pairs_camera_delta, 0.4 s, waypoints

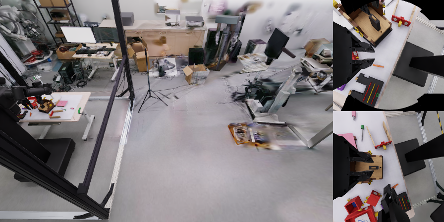R -1739 -109 2213, -7 83 55, -96 -21 19, 32. L -1872 -32 2214, 16 76 63, -90 38 -23, 26. Camera 1713, 0 -67 -74

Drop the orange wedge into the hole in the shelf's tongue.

R: grip=+1 | L: position x=-37 y=+82 z=+2 rotation rx=+9.1 ry=+4.7 rz=+17.8 grip=-1
